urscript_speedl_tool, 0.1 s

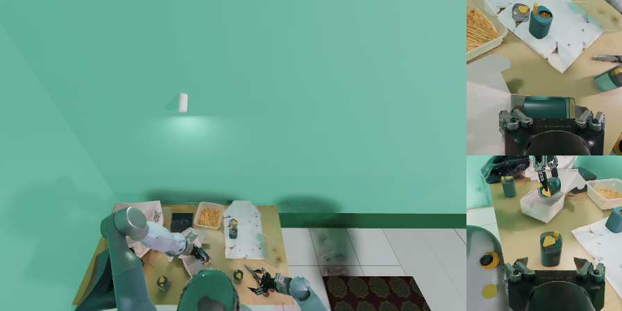R 126 1313 328, -71 65 28, 37 0 93, 85. L -141 1312 451, 39 91 12, 66 -18 -73, 86. Camera 1427, 2 72 70, 100 -2 0

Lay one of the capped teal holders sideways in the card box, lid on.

speedl(in_tool([0.000, 0.000, 0.000, 0.00, 0.00, 0.00]), a=5) # right
rq_move(43) # right
speedl(in_tool([-0.020, -0.003, 0.006, 0.15, -0.17, 0.28]), a=5) # left
rq_move(141) # left
